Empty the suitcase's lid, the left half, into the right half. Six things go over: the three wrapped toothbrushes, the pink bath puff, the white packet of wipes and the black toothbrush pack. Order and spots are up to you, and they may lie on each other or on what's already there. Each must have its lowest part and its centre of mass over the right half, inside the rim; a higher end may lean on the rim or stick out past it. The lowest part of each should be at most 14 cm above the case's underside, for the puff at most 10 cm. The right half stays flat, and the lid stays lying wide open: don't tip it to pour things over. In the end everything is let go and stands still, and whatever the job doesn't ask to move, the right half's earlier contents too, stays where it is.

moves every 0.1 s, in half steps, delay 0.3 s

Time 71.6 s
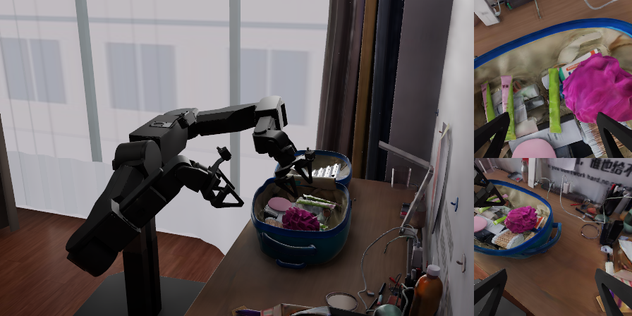C520 R502640565582554520524499403099e400660539 L556661625550585480442515420095e534609705

L525500555497494505500
L517504549498496507500
L516504554498498509500
L530504577498494509500
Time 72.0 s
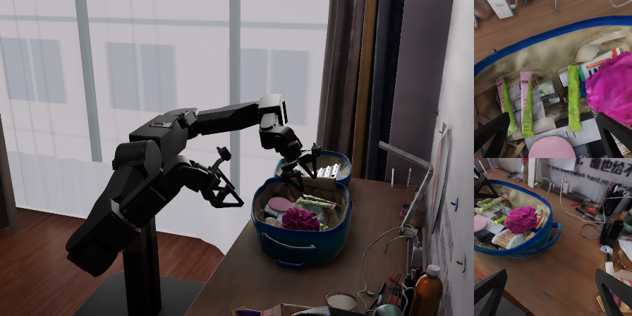C520 R502640565582554520524499403099e400660539 L563661636549585482446513417095e535610716

L523502558499492504500
L518502551499494504500
L516504552500498506500
L530504577498492507500
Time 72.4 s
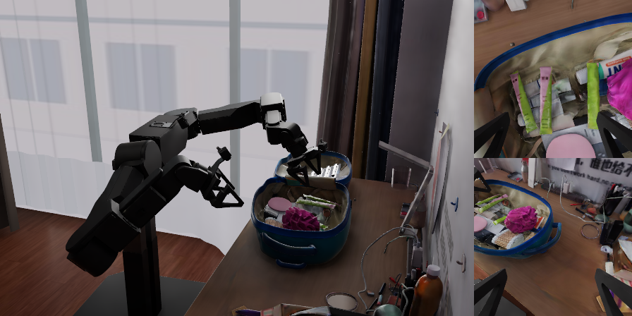C520 R502640565582554520524499403099e400660539 L568661646546587483448511415095e535610726

L523502558497492505500
L520502551498494507500
L522502554498496507500
L537500577498490507500
